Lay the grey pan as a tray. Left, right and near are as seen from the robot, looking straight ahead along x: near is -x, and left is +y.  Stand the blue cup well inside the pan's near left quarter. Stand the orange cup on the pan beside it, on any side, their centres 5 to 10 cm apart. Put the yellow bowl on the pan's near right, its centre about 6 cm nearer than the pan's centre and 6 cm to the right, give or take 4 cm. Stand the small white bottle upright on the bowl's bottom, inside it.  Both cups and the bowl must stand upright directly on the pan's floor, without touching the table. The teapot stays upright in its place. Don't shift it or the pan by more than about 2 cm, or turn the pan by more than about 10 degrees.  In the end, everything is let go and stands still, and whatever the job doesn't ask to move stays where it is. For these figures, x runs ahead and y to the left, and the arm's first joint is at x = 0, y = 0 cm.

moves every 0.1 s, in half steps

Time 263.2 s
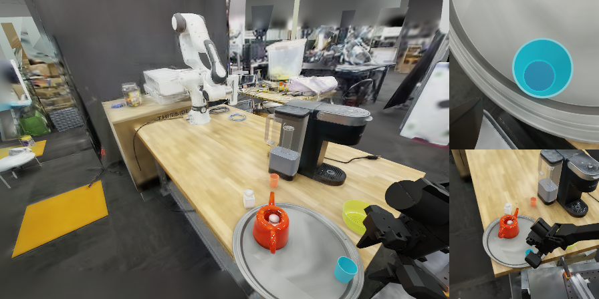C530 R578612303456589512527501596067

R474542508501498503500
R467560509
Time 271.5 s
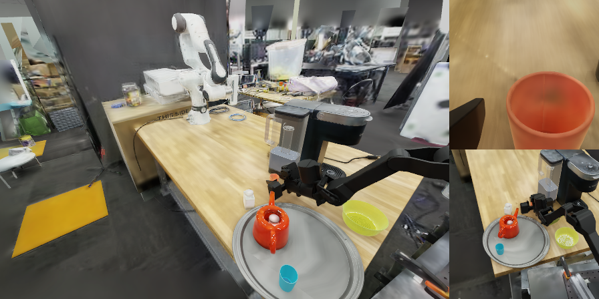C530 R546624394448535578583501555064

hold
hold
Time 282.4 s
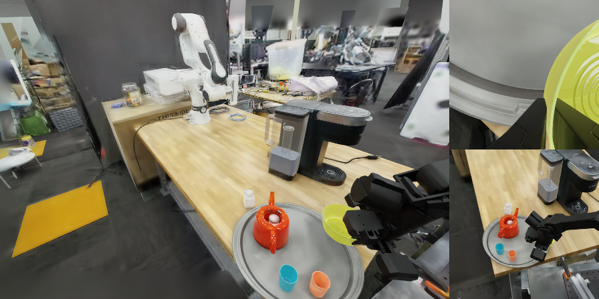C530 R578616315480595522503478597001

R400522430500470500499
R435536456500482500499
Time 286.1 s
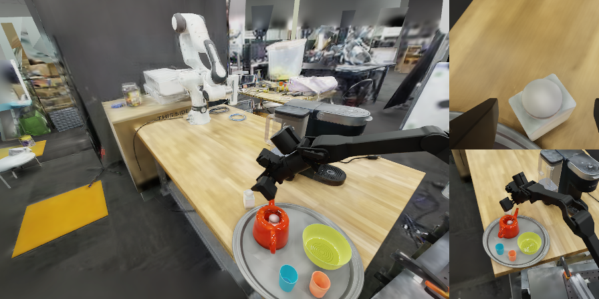C530 R523606364437572528546506589050

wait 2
R495516502
R486530504
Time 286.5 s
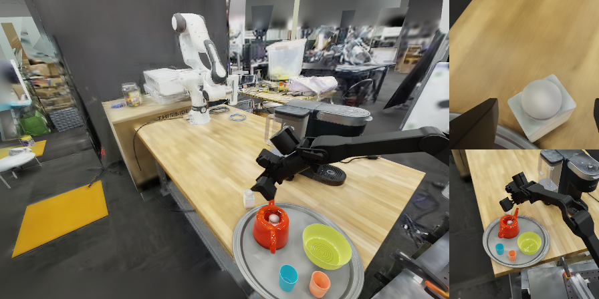C530 R522607364437572528546506589050

R476542507
R473544511
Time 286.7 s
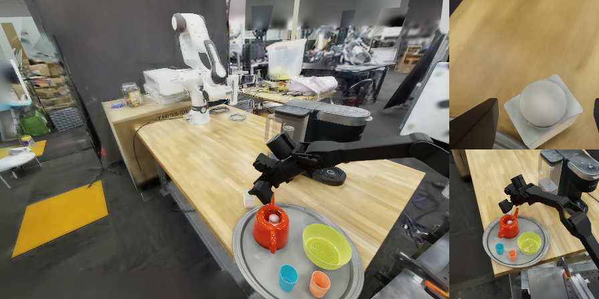C530 R520612365437572528546506589050

R478532507
R488522504
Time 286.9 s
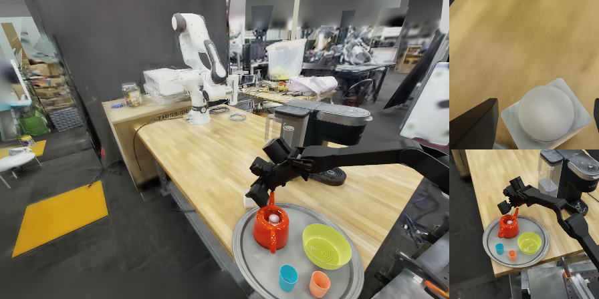C530 R518615366437572528546506589050

R495508502
R497504501
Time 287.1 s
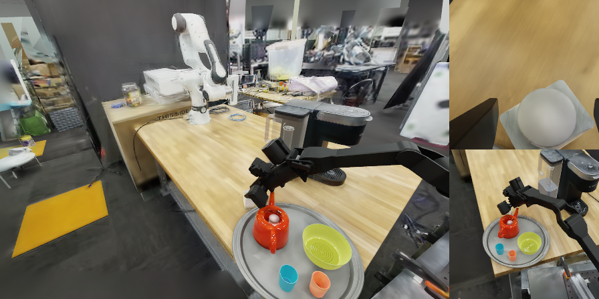C530 R518616366437572528546506589050

hold
hold
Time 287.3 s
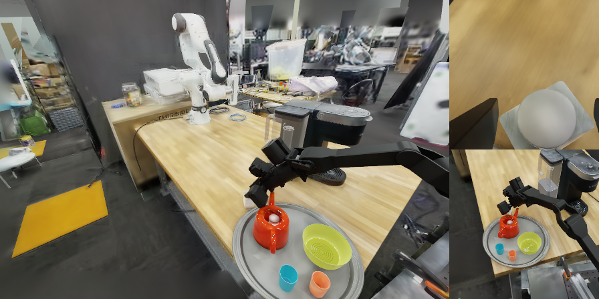C530 R517616366437572528546506589050

hold
R500500500500500500469
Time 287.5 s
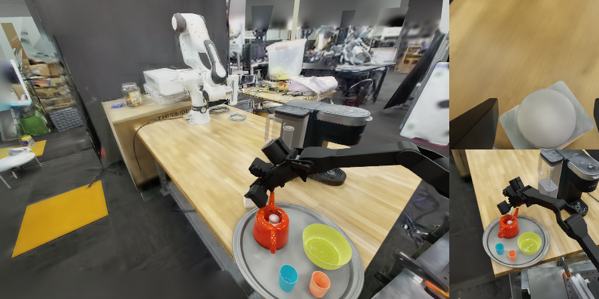C530 R517616366437572528546506589043

R500500500500500500469
R500500500500500500483
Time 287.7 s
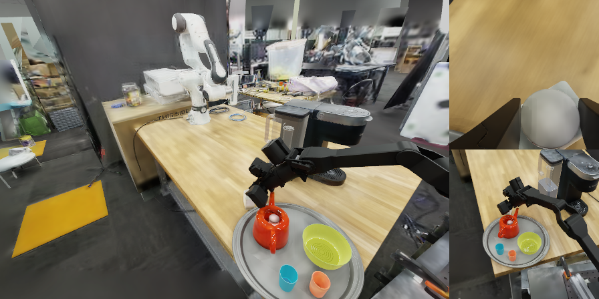C530 R517616366437572528546506589026

R501502498500500500494
R500500500500500500494
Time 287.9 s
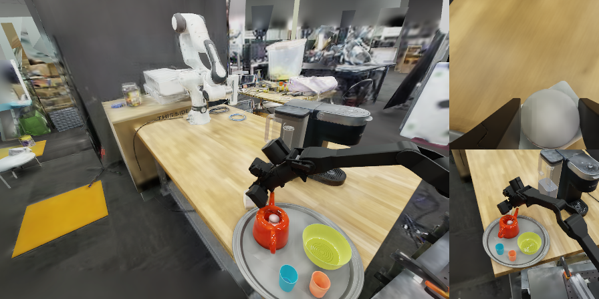C530 R517616366437572528546506589026

R500502500500500500493
hold
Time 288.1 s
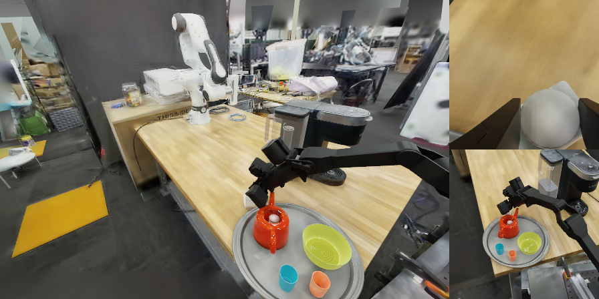C530 R517616366437572528546506589026

hold
R500500500500500500504
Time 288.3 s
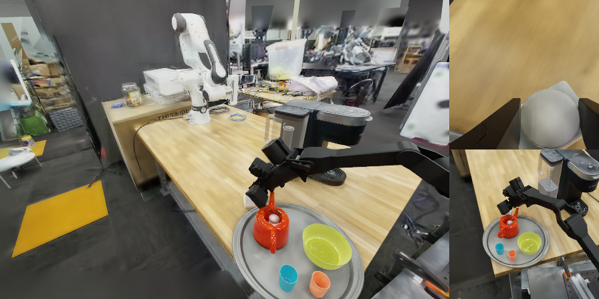C530 R517616366437572528546506589026

R500500500500500500490
R501488498
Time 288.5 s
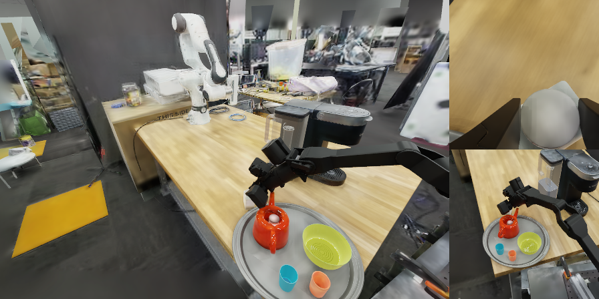C530 R518616366437572528546506589026

R501476498500500500504
R501446498501500503500
